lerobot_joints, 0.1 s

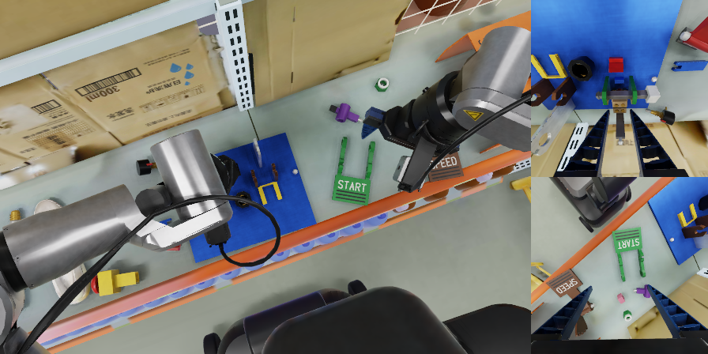R joints -65 -96 52 -118 75 -78 -11, 323 -278 89, 3 16 -99, 60 79 14, 101. L joints -110 51 -93 -111 -91 -68 5, 391 69 58, 23 0 -97, 2 100 0, 35. Camera 205 11 846, 18 -6 -98, -33 -94 0
{"right_j1.pos": -64.6, "right_j2.pos": -96.1, "right_j3.pos": 51.7, "right_j4.pos": -117.8, "right_j5.pos": 75.3, "right_j6.pos": -78.2, "right_j7.pos": -11.4, "right_grip.pos": 100, "left_j1.pos": -110.3, "left_j2.pos": 51.3, "left_j3.pos": -93.1, "left_j4.pos": -111.0, "left_j5.pos": -91.3, "left_j6.pos": -67.6, "left_j7.pos": 5.1, "left_grip.pos": 34}

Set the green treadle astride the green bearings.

{"right_j1.pos": -73.1, "right_j2.pos": -90.1, "right_j3.pos": 63.4, "right_j4.pos": -119.4, "right_j5.pos": 81.3, "right_j6.pos": -78.3, "right_j7.pos": -7.5, "right_grip.pos": 100, "left_j1.pos": -110.3, "left_j2.pos": 51.3, "left_j3.pos": -93.1, "left_j4.pos": -111.0, "left_j5.pos": -91.3, "left_j6.pos": -67.6, "left_j7.pos": 5.1, "left_grip.pos": 34}
